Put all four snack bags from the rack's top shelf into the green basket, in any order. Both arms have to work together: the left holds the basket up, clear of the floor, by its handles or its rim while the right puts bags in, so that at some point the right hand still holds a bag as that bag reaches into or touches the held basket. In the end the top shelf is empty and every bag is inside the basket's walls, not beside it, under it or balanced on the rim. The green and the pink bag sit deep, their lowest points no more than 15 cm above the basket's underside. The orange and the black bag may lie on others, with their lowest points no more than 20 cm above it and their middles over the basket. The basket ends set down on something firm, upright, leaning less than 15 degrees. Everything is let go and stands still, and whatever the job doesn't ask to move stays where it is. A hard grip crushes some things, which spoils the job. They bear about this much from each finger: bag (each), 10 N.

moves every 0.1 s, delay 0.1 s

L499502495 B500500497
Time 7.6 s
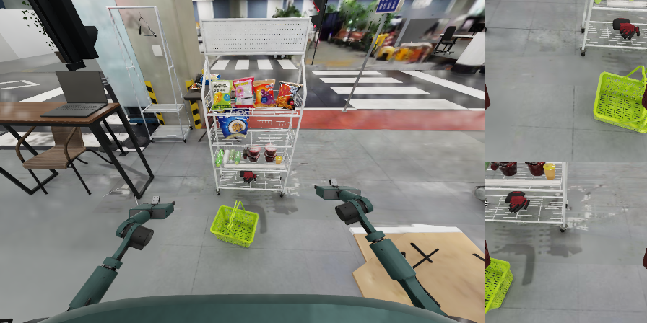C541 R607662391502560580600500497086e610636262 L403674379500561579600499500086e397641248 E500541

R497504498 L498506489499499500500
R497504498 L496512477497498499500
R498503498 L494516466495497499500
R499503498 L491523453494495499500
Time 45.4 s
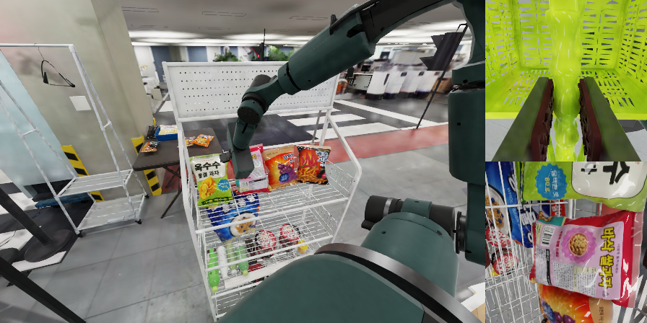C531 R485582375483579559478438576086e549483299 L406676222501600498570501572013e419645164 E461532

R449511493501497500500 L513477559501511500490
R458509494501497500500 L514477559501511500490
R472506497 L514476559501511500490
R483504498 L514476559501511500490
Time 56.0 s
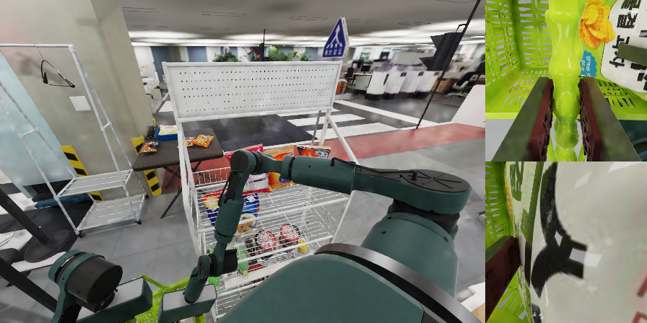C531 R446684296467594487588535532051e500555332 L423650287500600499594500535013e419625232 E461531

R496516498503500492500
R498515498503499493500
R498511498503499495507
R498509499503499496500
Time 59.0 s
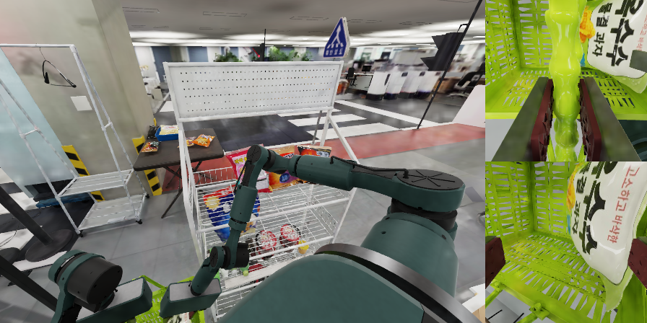C531 R449670297451585481579553531069e516560356 L423650287500600499594500535013e419625232 E461531

R540452517499501504509 L500500500500503500490
R543453519500501502509 L500500500500506500490
R542454519501499500508 L500500501500513500490
R540456518501498500505 L500499501501518500490
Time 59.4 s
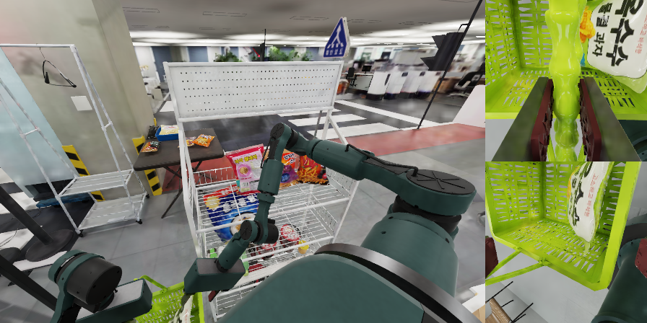C531 R468648304447582480577557530080e537544368 L423650287500600498597500524013e417625232 E461531

R535457518503495498506 L500499500501524500490
R532458518505492496500 L500500500500530501490
R524460519508488494500 L500500500500532501490
R520462519510485491500 L499499500501533500490
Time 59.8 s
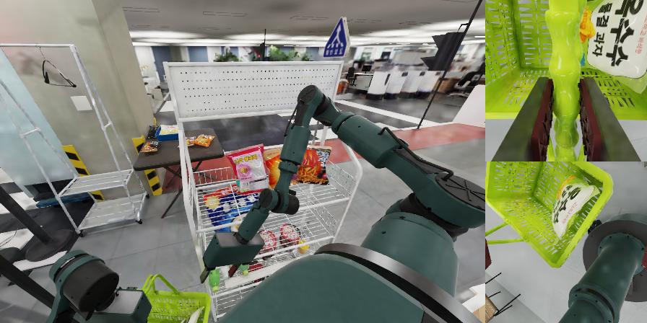C531 R481633310453586479576552540086e549521363 L423650287500600499599500489013e411624232 E461531

R513463519513481489500 L499499500501533500490
R510466520515478488500 L499499501500532500490
R509467521517476487500 L500500501500532500490e490495501
R509467521517475486500 L499499500500532500490e492497501
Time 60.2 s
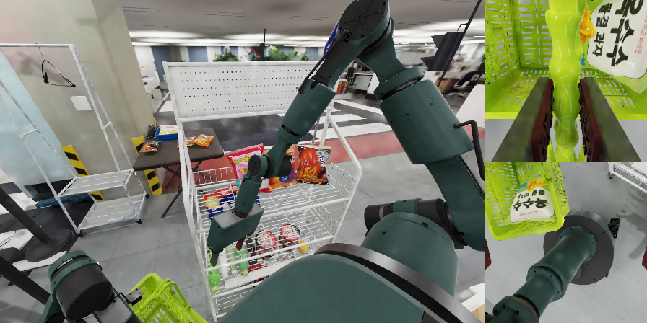C531 R488617318477596486564526573086e547489324 L423650287500600499578499437013e403622232 E461532

R509467525518476487500 L500499500500532500490
R509468529518477488500 L500499501500532500490
R509470535518478490500 L499500500500532500490
R510471540518479491500 L499500500501532500490e493497500
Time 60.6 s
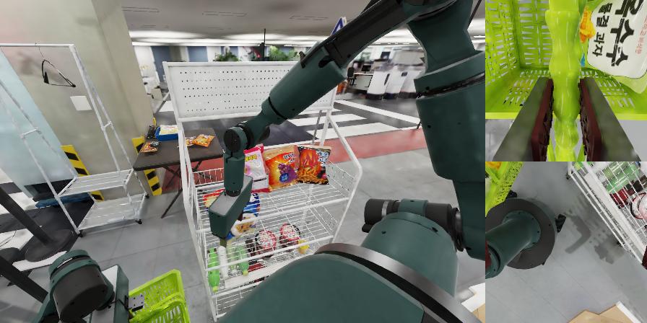C531 R491605328495600504540498592086e545484302 L423650287500600499544499410013e399620233 E461532

R511472546518481493500 L499499500501532500490e497499500
R511473550518482495500 L500500500500532500490
R510475555519483497500 L500500500500532500490
R510475560519483499500 L499499500500532501490
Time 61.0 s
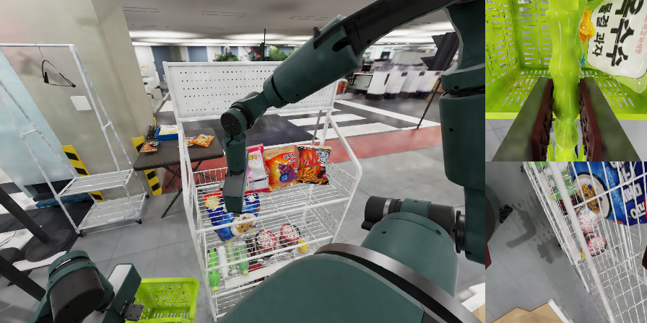C531 R496593351500594534508466594086e548483295 L423650287500600499489499401013e395618233 E461532

R511476560518484499500 L499499501500532501490e499499501
R511478559518486500500 L499500501500532500490e503502500
R509482549515488500500 L501500500500532499490
R508485539512490500500 L500500500500532500490
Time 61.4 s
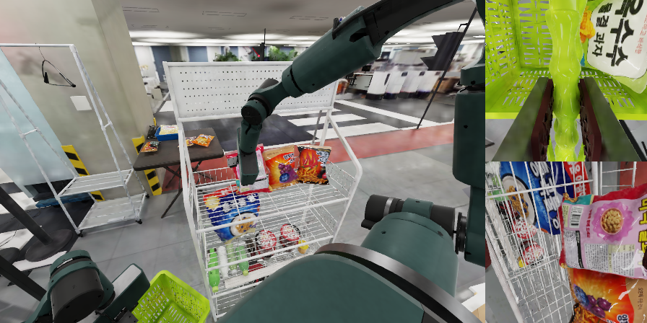C531 R501584375491583555488444582086e553481296 L423650287500600499443499418013e393616233 E461532

R505490525508494500500 L499499500500531500490e499499500
R503494515504496500500 L499499500500531500490e503502500
R501498507 L500500500500526500490
R501500502 L500500500501521500490
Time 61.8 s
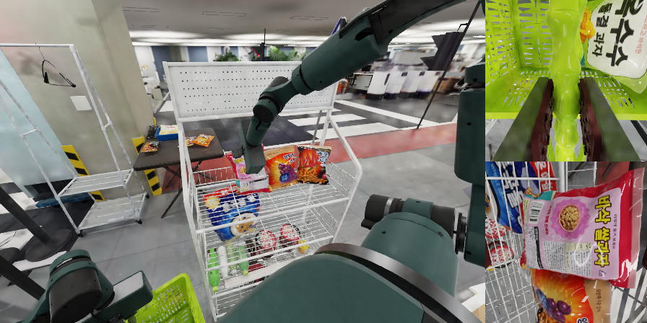C531 R502581383486578561482438576086e556481298 L423650287500600499415499448013e392615234 E461532

L500500500501514500490e507505499
L499500500500508500490e514509499
L501500500500503500490
hold
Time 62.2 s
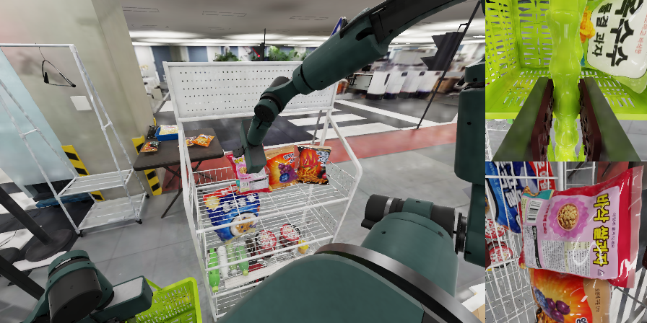C531 R502581383486578561482438576086e556481298 L423650287500600500406500465013e393616233 E461532

hold
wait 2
R501501506500501500500
R502503511499501500500
R503508524497502499500
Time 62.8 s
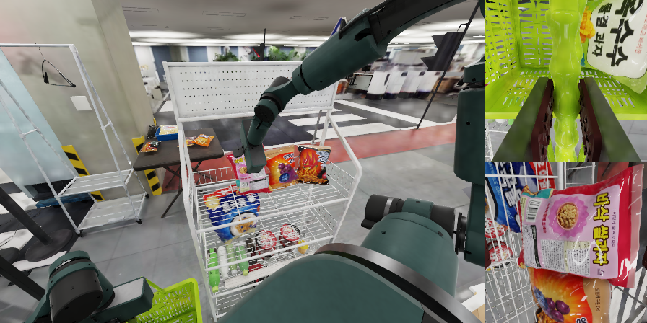C531 R503581385487579560482438577086e555481302 L423650287500600500406500465013e393617233 E461532

R504511535495504499500
R506514543494505499500
R506515547494505499500
R505514542494504499500
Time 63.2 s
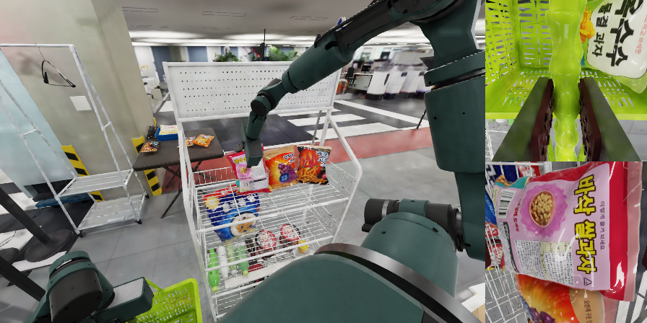C531 R504585400490582556485443581086e554484316 L423650287500600500406500465013e393617233 E461531

R504513536495503499500
R502510527496502499500
R500509518497501499500
R499508512497501500500
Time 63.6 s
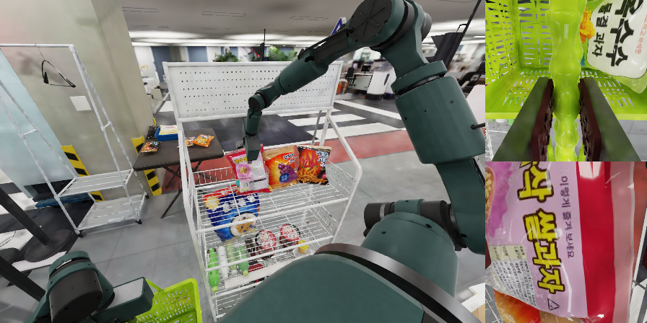C531 R505590414494586551488449585086e553489331 L423650287500600500406500465013e393617233 E461531

R499508510496500500500
R499507503495500499500
R500507497494500499500
R501506494493500499500
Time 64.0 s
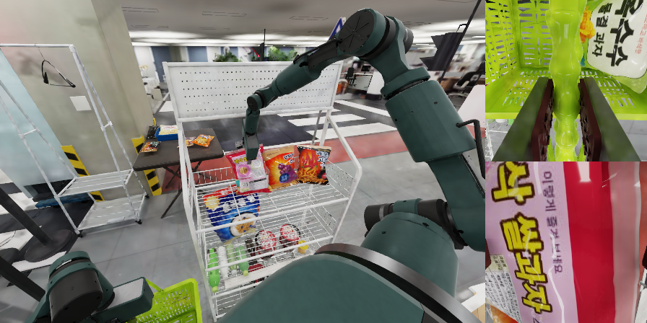C531 R504593416494589545487454588086e554493337 L423650287500600500406500465013e393617233 E461531

R501506494492500499500
R501507493491500499500
R501507491490500499500
R502507487490500499500
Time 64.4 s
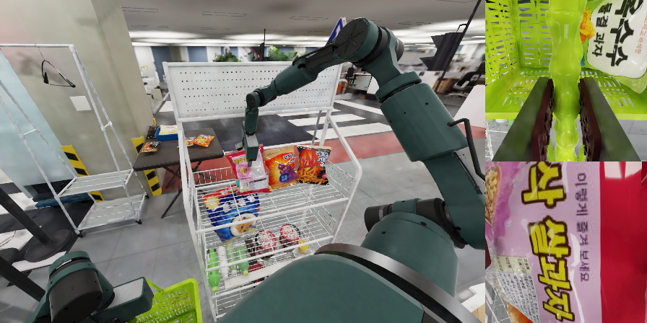C531 R505595413496594534487466593086e555495341 L423650287500600500406500465013e393617233 E461531

R502507483489500499500
R503507475488500498500
R504508469487499498500
R504507468487498498500
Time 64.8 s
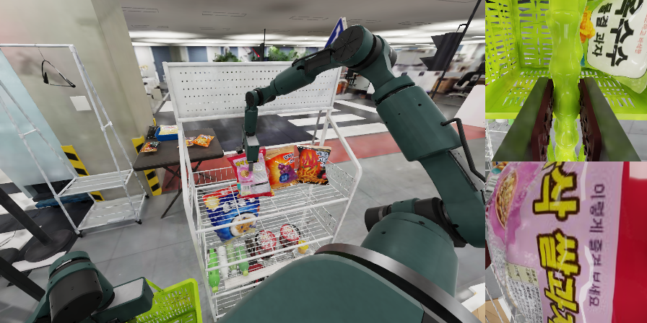C531 R506598403498599516485484598086e556497345 L423650287500600500406500465013e393617233 E461531

R504507468487498498500
R503507467488497498500
R504506467488496498500
R504505469490495498500
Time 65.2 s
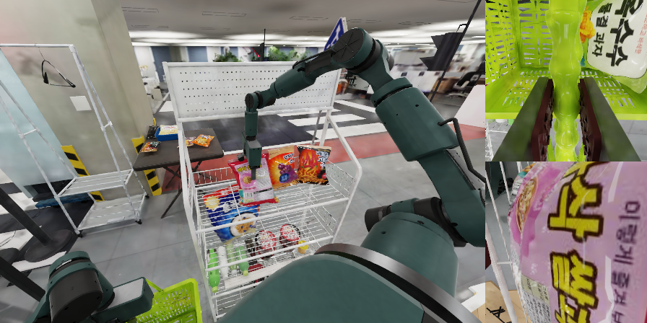C531 R508601391501600499481501598086e557498347 L423650287500600500406500465013e393617233 E461531

R504505472491495498500
R504502478493497499500
R503500484495499499500
R503496488495499499495
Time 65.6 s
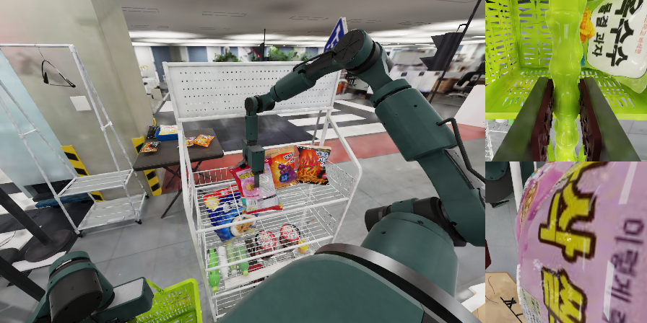C531 R509603380504599488476513596086e558498348 L423650287500600500406500465013e393617233 E461531

R502493491495499499495
R502493494495500499493
R501492496495500499493
R500496499497500499493
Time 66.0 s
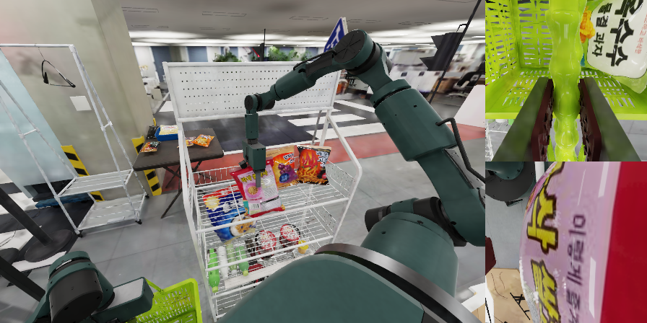C531 R510600377505598480476521595079e558499348 L423650287500600500406500465013e393617233 E461531

R499500502499500500493
R499501503500500500493
R499500503500500500493
R499500502500500500493
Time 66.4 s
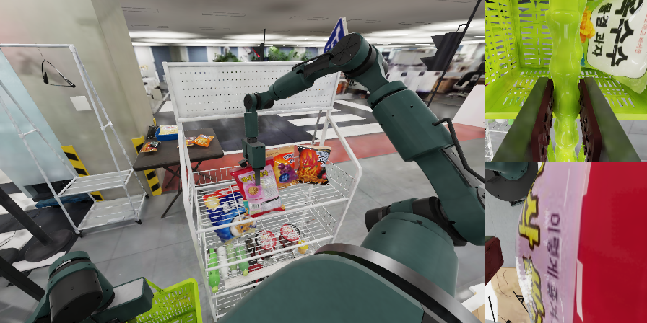C531 R510600377506597478476522594070e558500349 L423650287500600500406500465013e393617233 E461531

R499500501500500500493
R500500501500500500493
R500500501500500500493
R500500501500500500493
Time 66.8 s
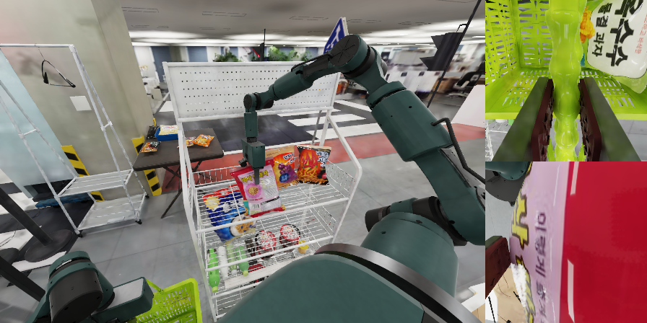C531 R510600378506597478476522594061e557500350 L423650287500600500406500465013e393617233 E461531

R500500500500500500493
R500500500500500500493
R500500500500500500493
R500500500500500500493
